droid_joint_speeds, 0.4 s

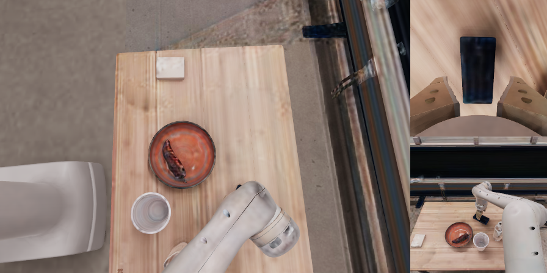R joints 0 59 42 57 -34 74 -18, 684 -70 72, 0 0 -100, -83 56 0, 84. Camera 589 -23 810, 3 23 -97, 99 -10 0

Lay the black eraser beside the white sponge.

[0.02, 0.14, -0.02, -0.02, -0.05, -0.11, 0.04, 0.22]
